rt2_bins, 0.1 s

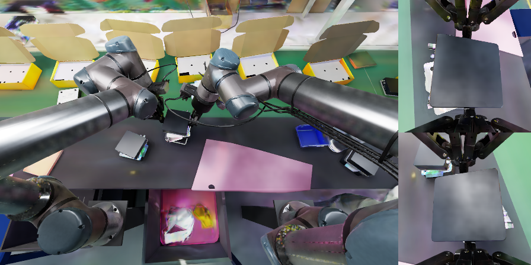R 375 38 131, -18 35 -92, 94 -22 -27, 0. L 391 161 131, -31 -23 -92, -94 20 27, 0. Camera 72 5 750, 39 0 -92, 0 -100 0

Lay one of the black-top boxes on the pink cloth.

0 126 125 128 128 128 128 255 127 125 128 127 127 127 255
